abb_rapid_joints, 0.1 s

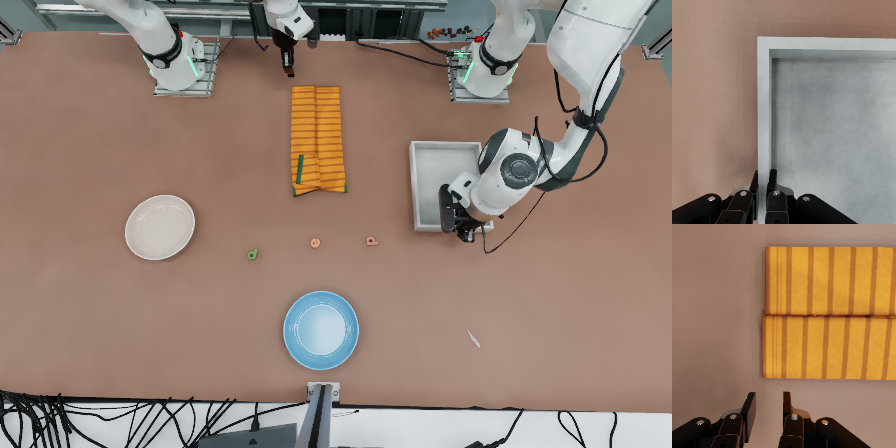R joints 21 -8 67 -155 12 152 -16, 37 -127 95, 1 0 -100, 100 5 1, 27. L joints -7 27 -7 -125 9 151 68, 539 378 29, 0 0 -100, -100 1 0, 10. Camera 838 24 930, -32 0 -95, -2 100 1
T_ROB_R: MoveAbsJ [20.5,-8.4,67.0,-155.5,12.2,152.0,-16.5], vmax, fine, tool0;
T_ROB_R: g_MoveTo 26.7;
T_ROB_L: MoveAbsJ [-6.8,26.7,-7.5,-124.8,9.4,151.1,67.6], vmax, fine, tool0;
T_ROB_L: g_MoveTo 9.5;

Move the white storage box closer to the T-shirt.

T_ROB_R: MoveAbsJ [20.5,-8.4,67.0,-155.5,12.2,152.0,-16.3], vmax, fine, tool0;
T_ROB_R: g_MoveTo 26.4;
T_ROB_L: MoveAbsJ [-6.7,23.5,-8.6,-125.0,8.5,148.0,67.8], vmax, fine, tool0;
T_ROB_L: g_MoveTo 0.3;
